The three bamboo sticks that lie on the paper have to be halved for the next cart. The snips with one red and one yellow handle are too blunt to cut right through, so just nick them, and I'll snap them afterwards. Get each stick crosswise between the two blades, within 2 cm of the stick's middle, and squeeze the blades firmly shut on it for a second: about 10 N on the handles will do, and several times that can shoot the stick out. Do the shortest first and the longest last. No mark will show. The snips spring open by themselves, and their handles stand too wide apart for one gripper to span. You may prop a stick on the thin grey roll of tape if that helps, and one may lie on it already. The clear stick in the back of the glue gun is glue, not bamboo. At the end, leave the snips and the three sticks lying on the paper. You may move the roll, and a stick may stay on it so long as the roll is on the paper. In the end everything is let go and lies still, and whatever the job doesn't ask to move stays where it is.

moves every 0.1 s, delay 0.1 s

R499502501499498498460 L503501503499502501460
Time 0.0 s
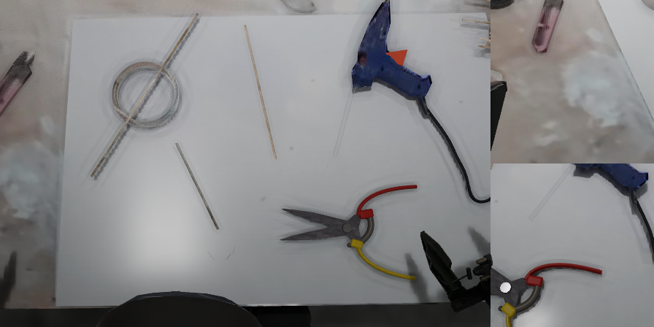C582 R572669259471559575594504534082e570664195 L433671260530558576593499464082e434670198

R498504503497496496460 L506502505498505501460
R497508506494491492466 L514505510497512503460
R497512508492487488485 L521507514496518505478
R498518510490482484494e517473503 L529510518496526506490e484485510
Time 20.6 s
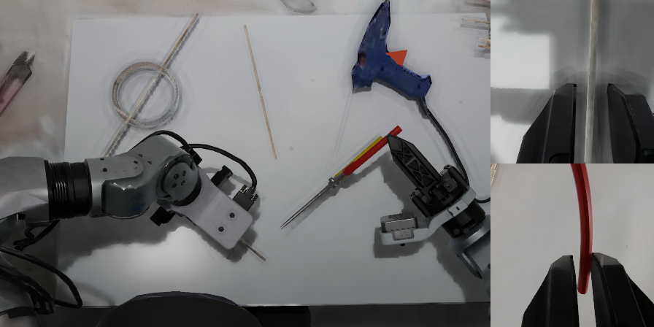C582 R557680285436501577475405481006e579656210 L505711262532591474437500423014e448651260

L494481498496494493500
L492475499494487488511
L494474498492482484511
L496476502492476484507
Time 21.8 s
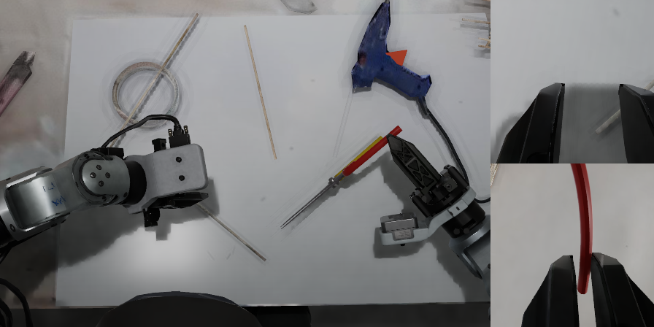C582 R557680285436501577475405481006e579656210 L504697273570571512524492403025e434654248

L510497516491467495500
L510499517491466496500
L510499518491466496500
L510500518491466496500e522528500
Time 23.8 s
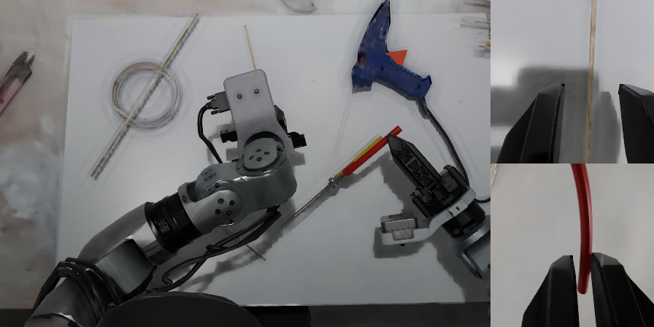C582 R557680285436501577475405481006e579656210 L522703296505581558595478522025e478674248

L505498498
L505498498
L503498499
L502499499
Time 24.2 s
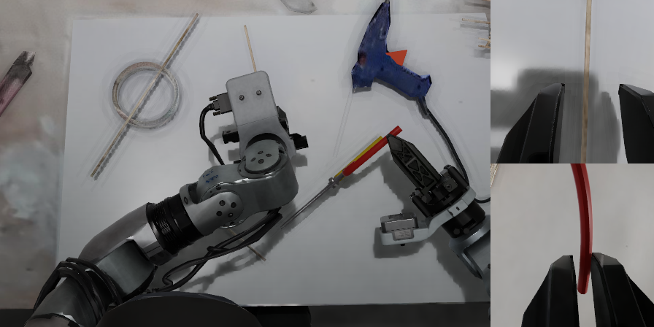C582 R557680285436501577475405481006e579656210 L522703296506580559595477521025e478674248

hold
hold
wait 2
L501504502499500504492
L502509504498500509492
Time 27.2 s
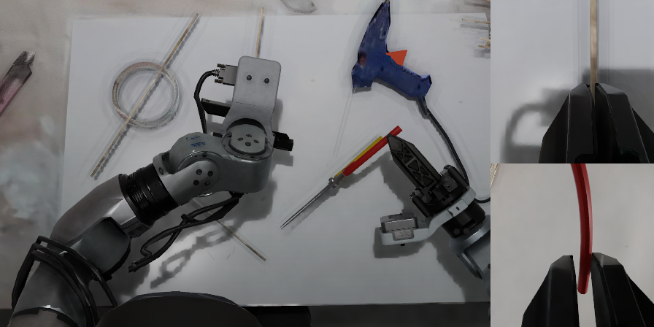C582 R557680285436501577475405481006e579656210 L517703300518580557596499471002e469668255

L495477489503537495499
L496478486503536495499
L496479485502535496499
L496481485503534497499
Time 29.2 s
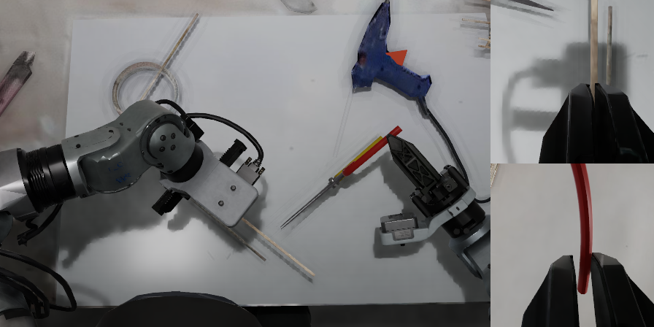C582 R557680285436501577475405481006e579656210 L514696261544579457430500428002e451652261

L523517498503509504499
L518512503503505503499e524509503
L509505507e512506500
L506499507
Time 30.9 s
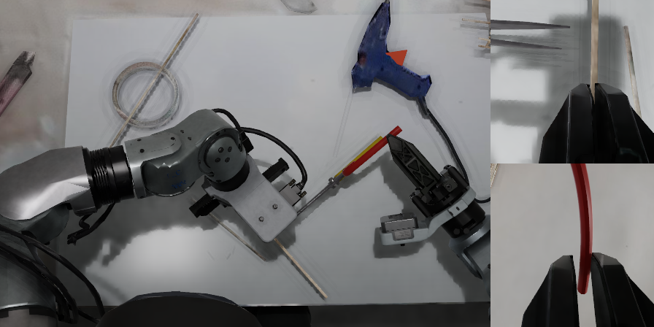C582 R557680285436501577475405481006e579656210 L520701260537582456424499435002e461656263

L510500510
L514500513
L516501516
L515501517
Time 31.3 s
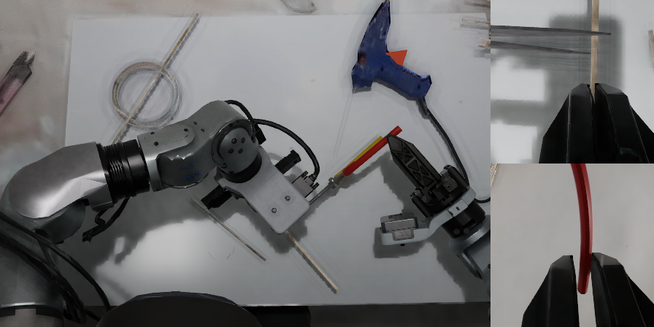C582 R557680285436501577475405481006e579656210 L526701263537582456424500435002e466655263

L511501515
L508501511
R501503501498500503495 L503501506
R503506503496500505495 L501501503
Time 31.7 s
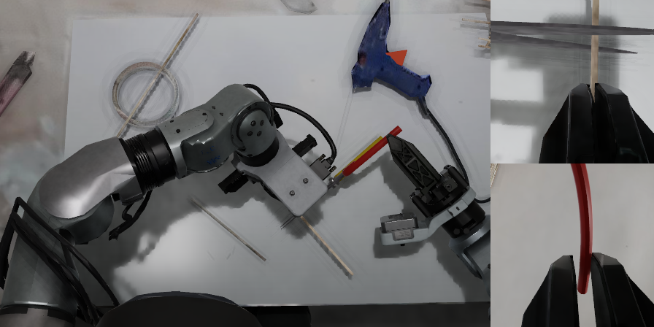C582 R557680285436501577476405481006e579656211 L529701267537582456424500434002e472655263

R505512505492501510495
R507516506489501513495
R507521503486501513495
R507525500485500510495 Le501494502
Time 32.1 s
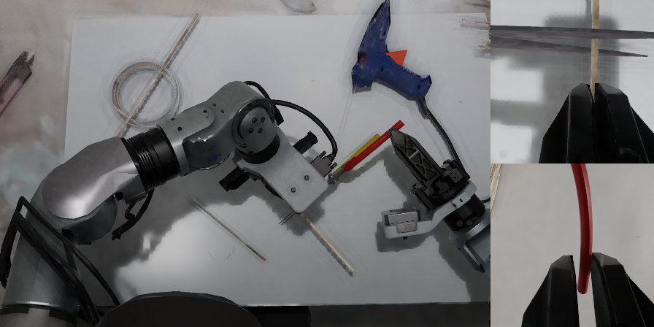C582 R559683287436500577487401489006e579658215 L529701268538582456424500434002e472655263

R504527494486500505495 Le501494502
R501530490487499500495 L499501499
R499532486487499496495 L499501499
R498537485485499494494
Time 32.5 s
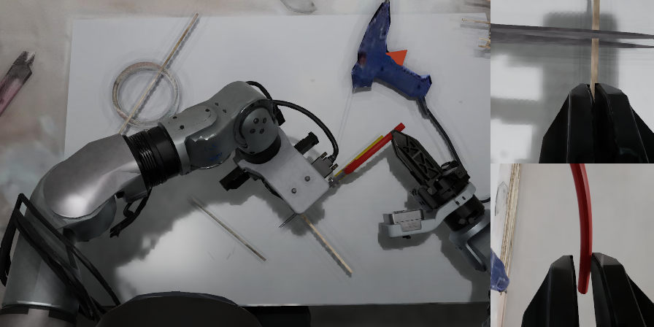C582 R560687287437501577494400496006e578659218 L529701268537582457424500435002e473654263

R498539484485499494494
R498542483484498493495
R498540483484498493494
R497540483484498493494
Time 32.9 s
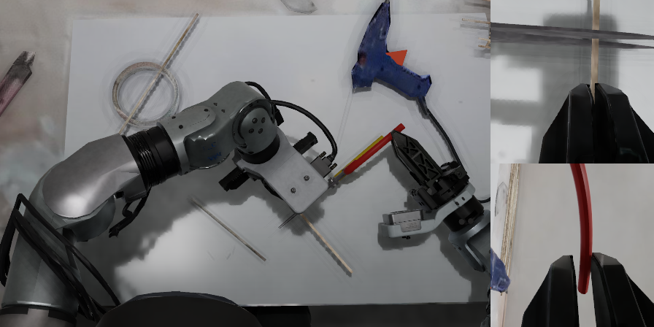C582 R560687287437500577495400496006e578659218 L529701268537582456424499435002e472654263

R497539484484498493494
R497539484484498493494
R498539483484498493494
R498538483484499493495
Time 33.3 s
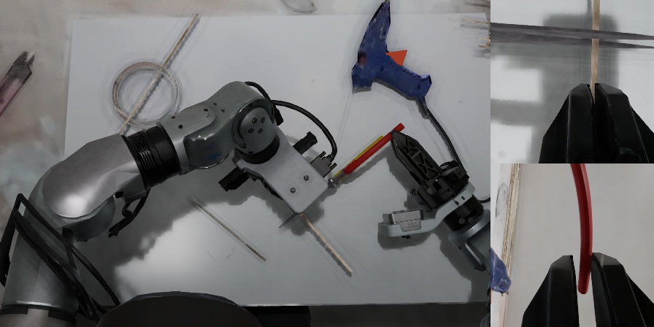C582 R560687287436500577495400496006e578659219 L529701268537582456424499434002e472654263

R498538483484499493494
R497538483484499493494
R498538483484498493494
R498538483484498493494
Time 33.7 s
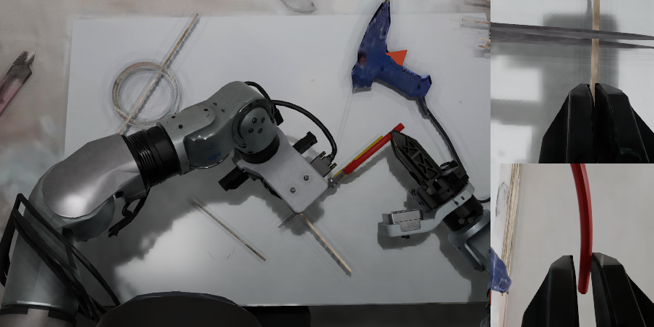C582 R560687287437500577495400496006e578659219 L529701268537582457424499434002e472653263

R498539483484498493494
R498538483484498493494
R498538483484498493494
R498538483484498493494
R498538483484498493494
R498538483484498493494
R498538483485498493494
R498538483485498493494
R497532485487498494494
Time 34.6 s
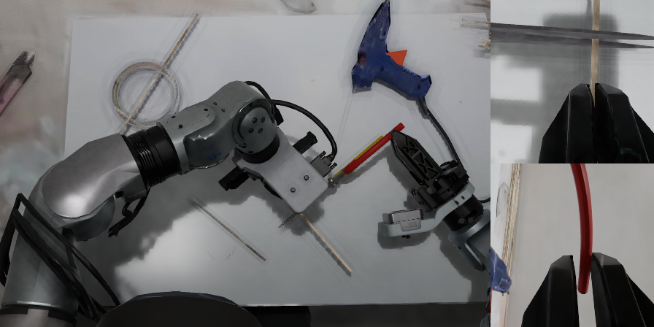C582 R560687287436500577495400496006e578659219 L529701268537582457424499435002e472653263

R497525488489499495494
R497512494494499497494
R498500499499499499494
R497493499503499497494
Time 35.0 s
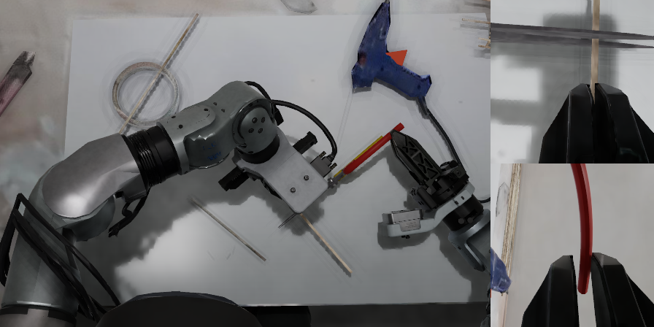C582 R560687287436501577494400496006e578659218 L529701268537582456424499435002e472653263

R496487499507500495494
R493483496510500490495
R492481496512500488494
R492481497512500489495 L496501497
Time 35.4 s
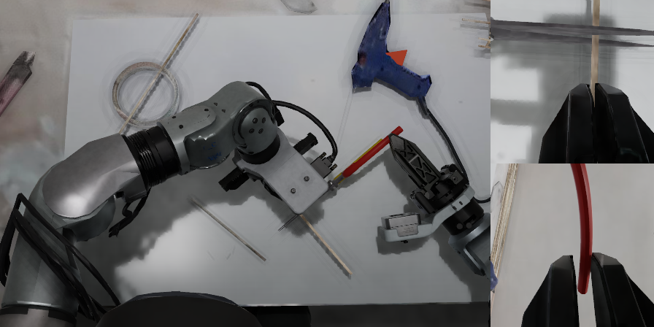C582 R558684285436502577484402489006e579657214 L529701267537582456424499435002e471653264

R493484499511500490494 L491501493
R496491500506500494494 L479502486
R498495501503500496494 L471503480
R500497502 L457507483498497500499
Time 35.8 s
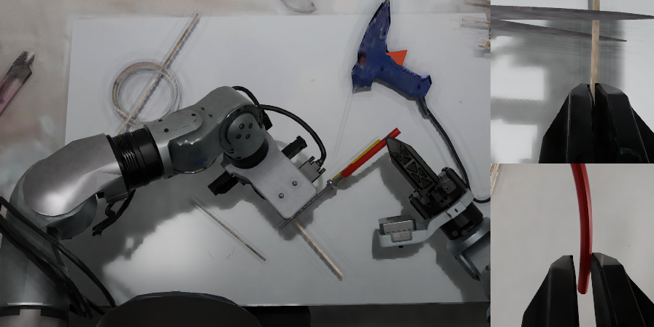C582 R557680284436501577476405481006e579656210 L524701266537583458425500434002e466653263

L449510488498495500499
L442515497498491500499
L442517501500491499499
L454519502500493499499
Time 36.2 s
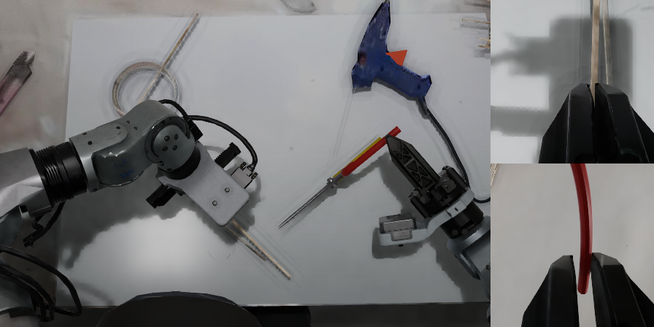C582 R557680284436501577476405481006e579656210 L505705264541582460432498427002e448654260

L466519502501495500499
L483515501
L489512501
L496507499
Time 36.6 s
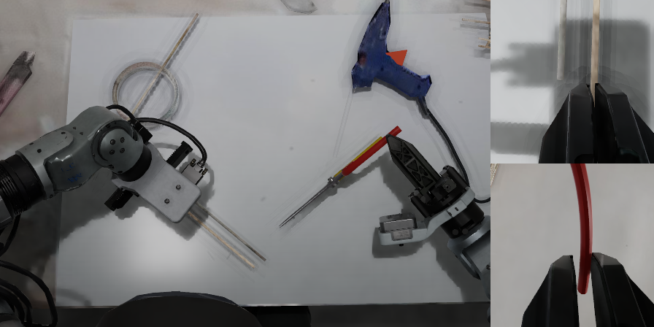C582 R557680285436501577475405481006e579656210 L494710265544582463436499423002e440655255

L497505498
L497504499500500501514
L497504498500500501514
L497504498500500501510
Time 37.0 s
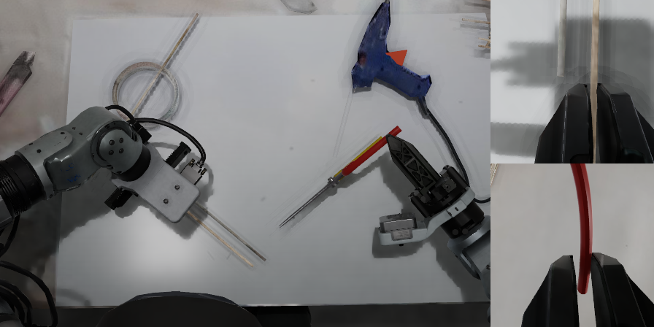C582 R557680285436501577475405481006e579656210 L494711265544582463436500423013e440655254

L498503499
L498502499
L499501500
hold
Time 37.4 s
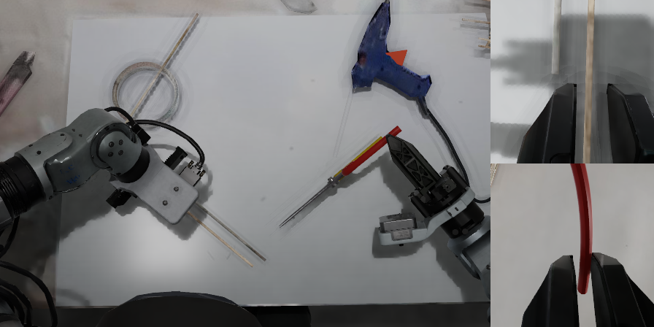C582 R557680285436501577475405481006e579656210 L494711265544582463436499423014e440655254

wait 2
L500497500
L500494500500499500500
L500487502500494499500
L500481505500490498500
L499477510500481496512
L498476513500475496512
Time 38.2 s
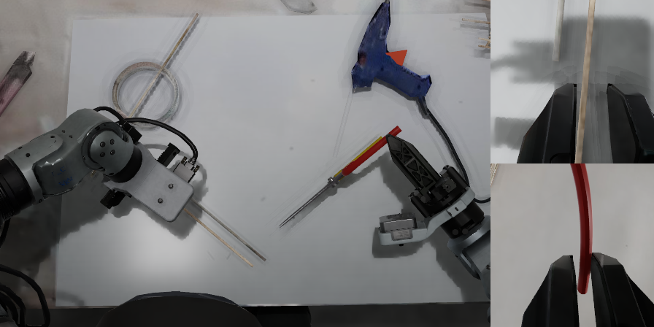C582 R557680285436501577475405481006e579656210 L492707267547582469445500417019e436652252

L496479517500469496507
L496483517500466496500
L494486518500465496500
L493488519500465496500
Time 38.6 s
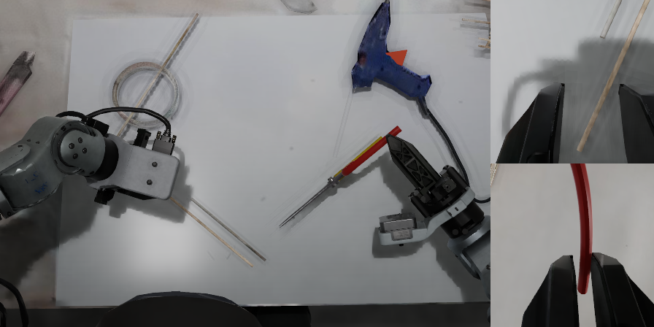C582 R557680285436501577475405481006e579656210 L489701274558581492481503402025e431649248

L492489520499465496500e491502487
L491491520499465496500e494505488
L490490522500465497500
L489489524501465498500
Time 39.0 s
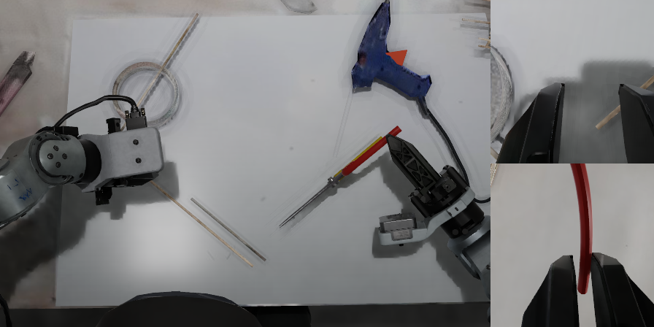C582 R557680285436501577475405481006e579656210 L486699281559579517524503403025e428649244

L490492521500466497500
L489494519499466497500
L489495519498467497500
L490496519498467497500
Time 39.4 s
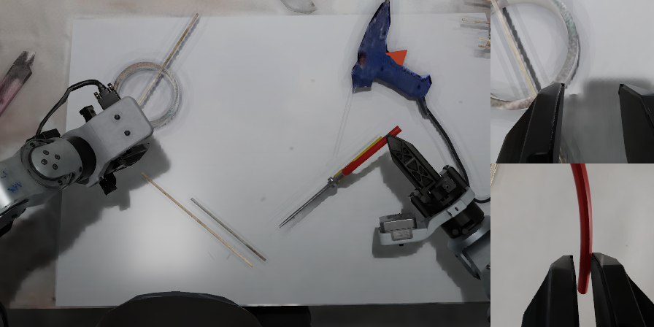C582 R557680285436501577475405481006e579656210 L482697288549578540560503420025e428651242

L489499518498470497500e506517501
L490500515498474498500e506517501
L492499512499481498500
L493498509500487499500
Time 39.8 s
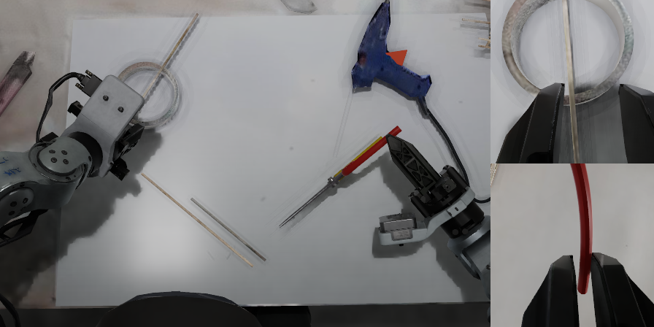C582 R557680285436501577475405481006e579656210 L479698294535578552582501443025e430655243

L497500504499493499500
L500499502500497499500
hold
hold
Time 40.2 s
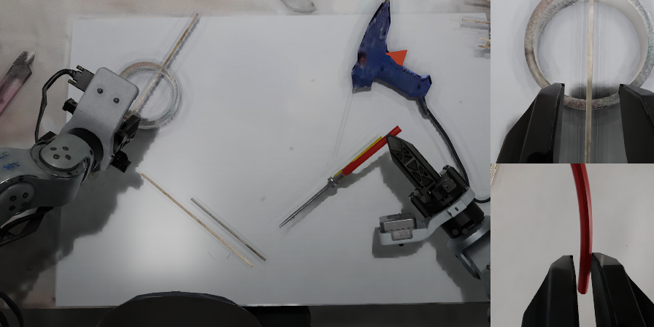C582 R557680285436501577475405481006e579656210 L478698295532578554585501448025e430656243

hold
hold
hold
hold
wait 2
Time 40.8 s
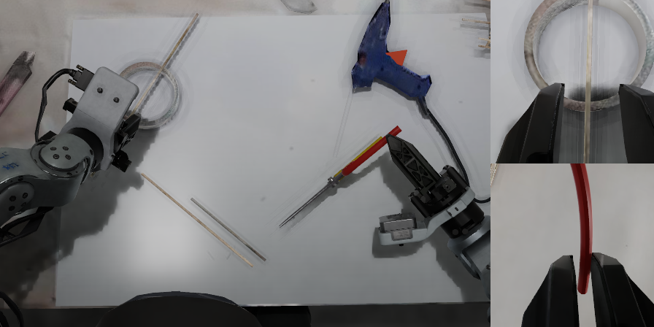C582 R557680285436501577475405481006e579656210 L479698295533577554585500448025e430657243

hold
L500505501500500500492
L500509502500501500492
L501516505500501500495
L500520506
L500519505
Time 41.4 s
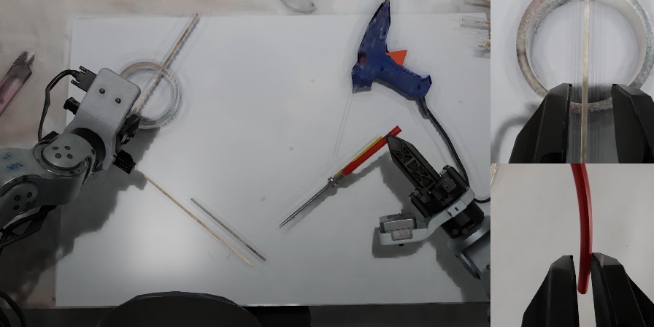C582 R557680285436501577475405481006e579656210 L480702295534577553585499447018e431658243

L498516504
L498511502
L499509501
L499506501
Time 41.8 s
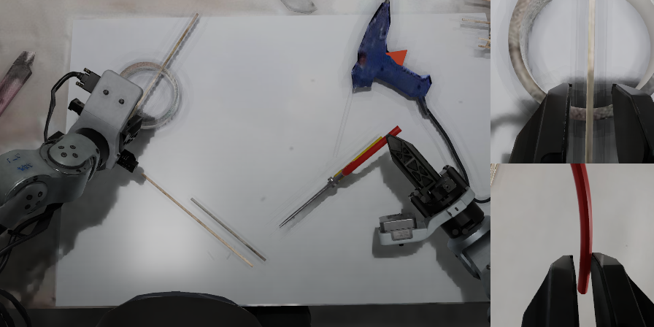C582 R557680285436501577475405481006e579656210 L479706296534577553585499448018e432660243

L500504501
L499503501500501501482
L500503501500501501482
L499502501500501501493
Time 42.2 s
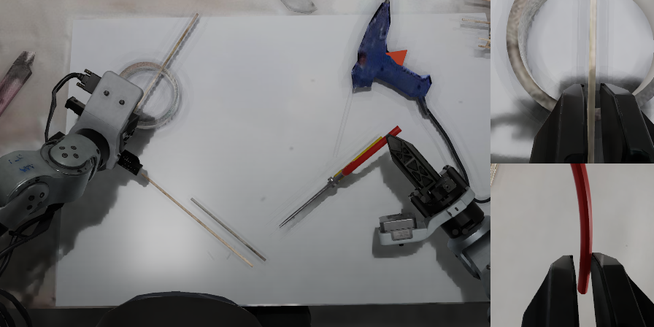C582 R557680285436501577475405481006e579656210 L479707296534577553585499448004e432661243

hold
hold
hold
L499498499
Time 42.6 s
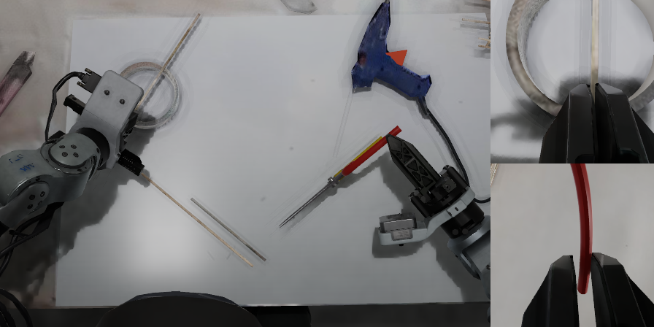C582 R557680285436501577475405481006e579656210 L479707296534577553585499447002e432660243

L500494499
L503485495501505498499
L508476491502509495499
L515470485503517493499
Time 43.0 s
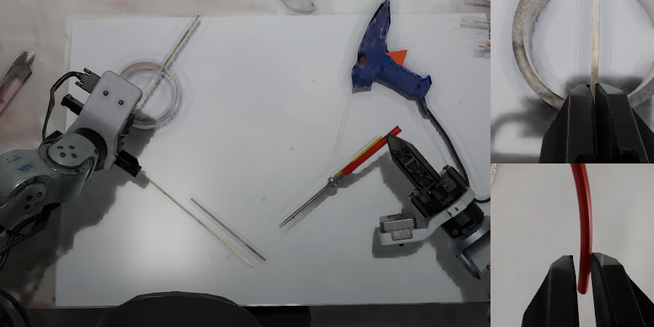C582 R557680285436501577475405481006e579656210 L478704296536577553583501444002e431658242

L521469479502523492499
L524472475502529493499
L525476473503532494499
L526483471503534495499e498497498
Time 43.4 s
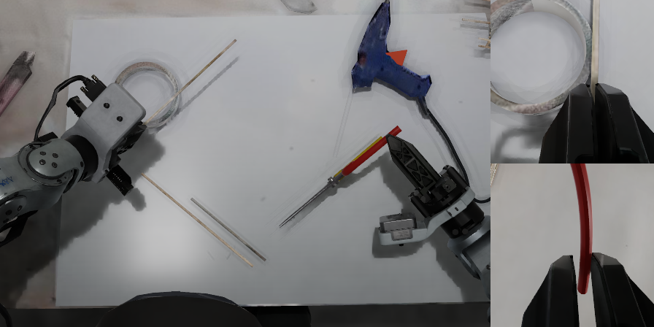C582 R557680285436501577475405481006e579656210 L484695288554573542565495424002e428653241

L525487471502535496499e501500501
L525490473503536497499
L523493473503536498499
L525497471502537499499
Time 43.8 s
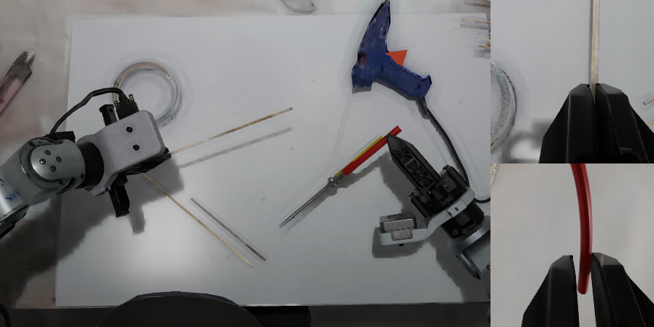C582 R557680285436501577475405481006e579656210 L494691277571569513523495403002e429653243

L524499471502537500499
L524502472502537500499
L523504473501536501499
L525507474502536501499
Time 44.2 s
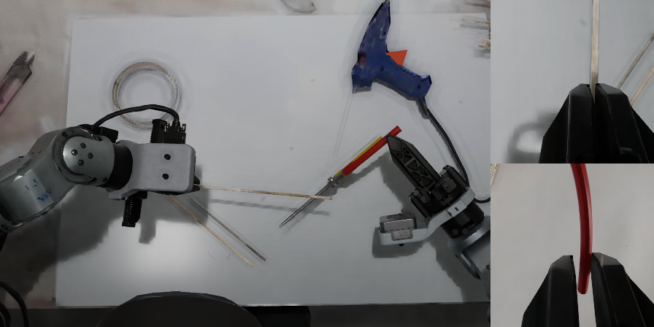C582 R557680285436501577475405481006e579656210 L503690267571568482479496402002e435654249

L524509476502536502499
L526514480503535503499
L526518485505534505499e543513521
L524521491505527505499e542511517
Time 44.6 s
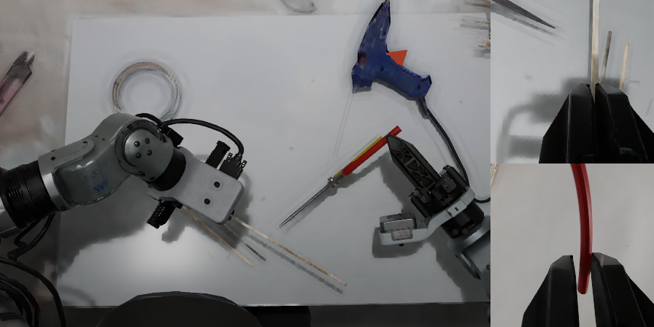C582 R557680285436501577475405481006e579656210 L514694259556570456439498420002e446657257

L521522498506521506499
L515518504506513505499
L511515504504509504499
L504508504503504502499
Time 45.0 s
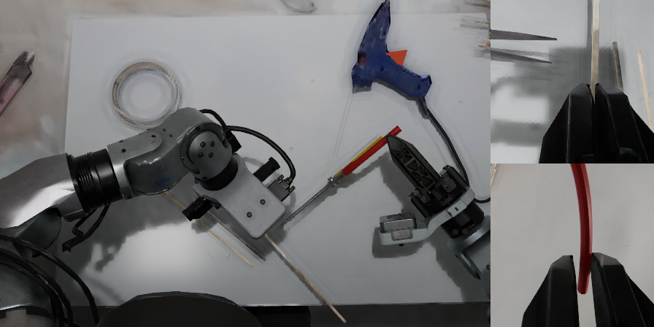C582 R557680285436501577475405481006e579656210 L520701259542576451425498434002e458660260

L502502502
hold
L501497501
L502497500
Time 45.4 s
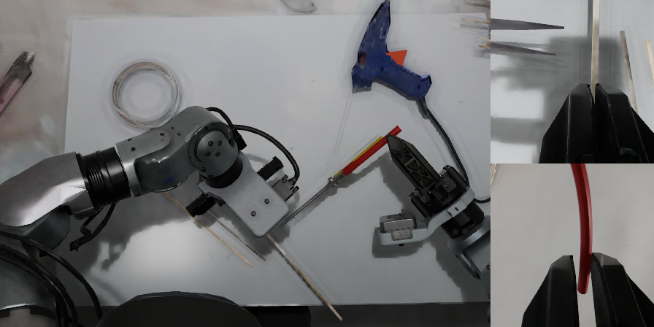C582 R557680285436501577475405481006e579656210 L520702259541577451424498435002e459660261

L502497500
L502498500
L501499499
hold
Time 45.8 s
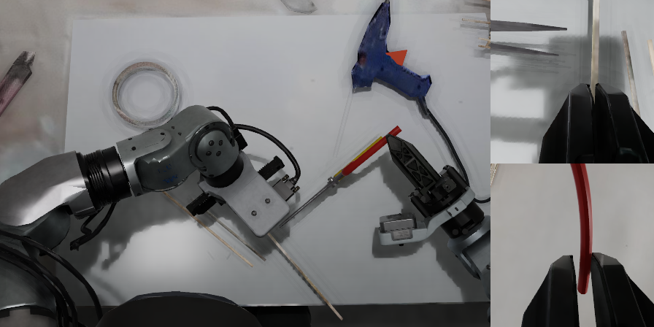C582 R557680285436501577475405481006e579656210 L520702259541577451424499435002e460660261

hold
hold
L503499503
L505500505
L510500511
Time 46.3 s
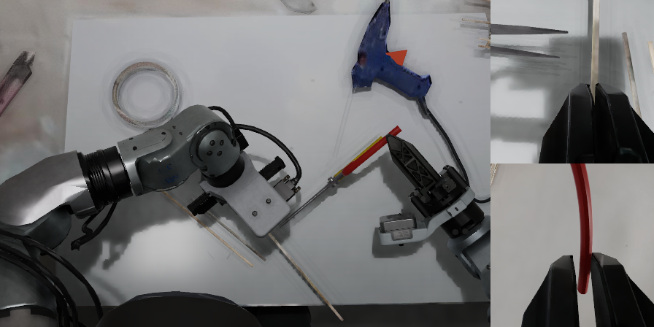C582 R557680285436501577475405481006e579656210 L521702259541577451424499435002e461660261

L514500516
L517500519
L516501520
L511502517
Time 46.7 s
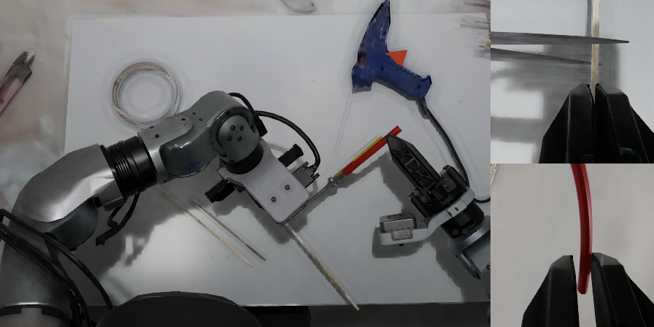C582 R557680285436501577475405481006e579656210 L527701264541577450423499436002e468659262

L508502513
R502503501498500503495 L503502507
R503506502496500505495 L501501504
R506513504491500510495 L499500502e499494503
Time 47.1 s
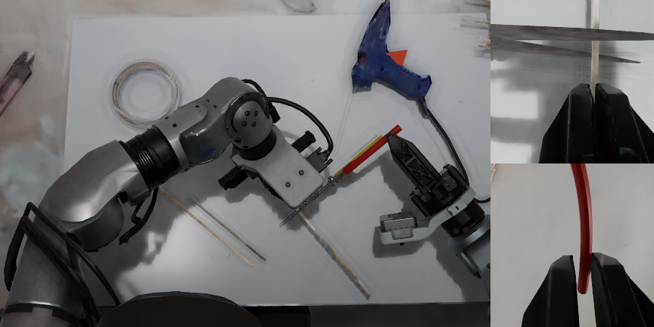C582 R557680285436501577476405481006e579656211 L530702267541577451424499435002e473658262

R507518504488500514495 Le499493503
R507522502486500513495
R506527498484500511494 L500502498
R504529492485500505494
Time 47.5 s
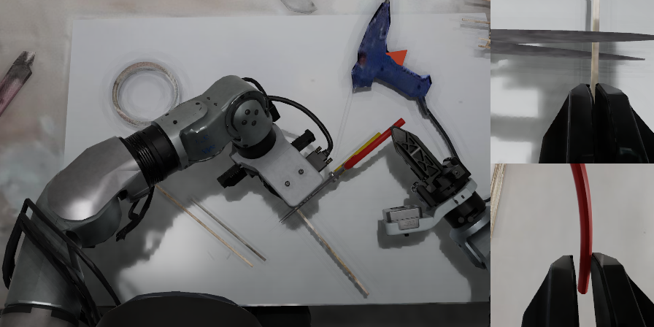C582 R560684288436500577490401492006e579658217 L529701267540577451423499436002e473656262

R501531488486500501495
R499533486487499497495
R499538484485499495495
R498539484484499495494
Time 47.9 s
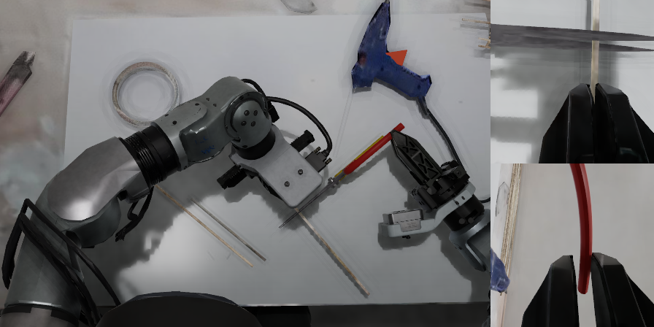C582 R560687287436501577494400496006e578659218 L529702267541577451424499435002e473656262

R498541483483499494495
R498540483484499494494
R498539483484499494495 Le500495502
R498538483485498494495 Le500495502
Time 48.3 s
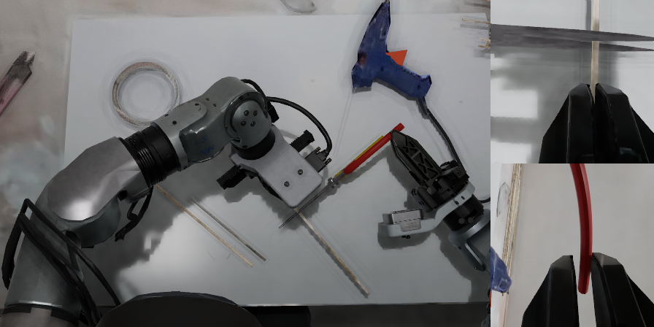C582 R560687287436501577494400496006e578659219 L529702267541577451424499435002e473656262

R498538483485498494495
R498538483485498493495
R498538483484499493495
R498538483484499493495
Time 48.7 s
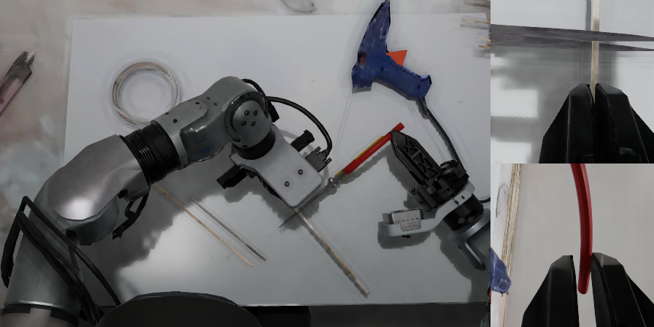C582 R560687287436500577494400496006e578659219 L529702267540577451424499435002e473655263

R498538483484499493494
R498538482484499494495
R498538482484499494495
R498537482484499494495
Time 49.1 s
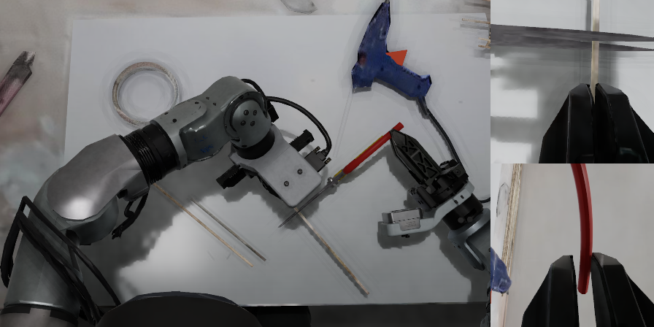C582 R560687287436501577494400496006e578659219 L529702267541577451424499435002e473655263

R498537482485498494494
R498537482485498494495
R498538482484498494494
R498538482484499494495
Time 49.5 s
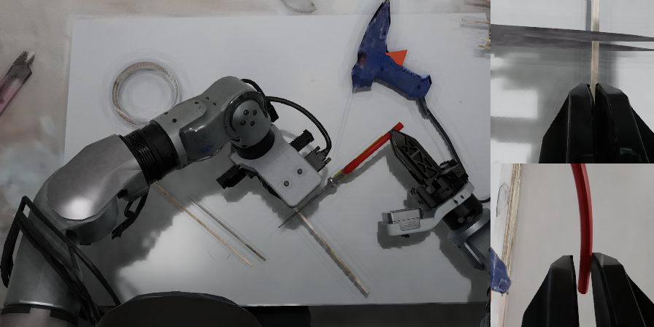C582 R560687287436501577494400496006e578659219 L529702267541577451424499435002e473655263

R498538482484499494495
R498538482484499494495
R498538482484498494494
R498531485487499495495
R498525487489499496494
